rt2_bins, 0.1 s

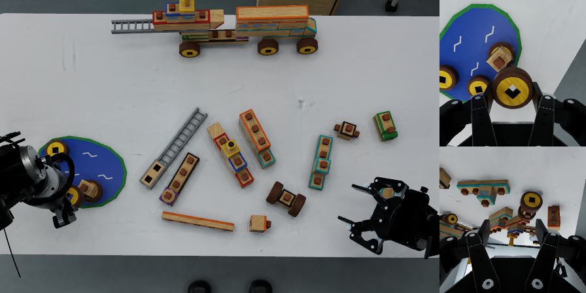R 283 -240 122, 39 56 -73, -89 44 -14, 66. L 300 330 109, 0 0 -100, -93 -36 0, 52. Camera 166 21 1005, 26 0 -97, -1 -100 0

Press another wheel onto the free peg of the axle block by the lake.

0 128 128 128 128 128 128 64 132 126 128 128 128 127 223
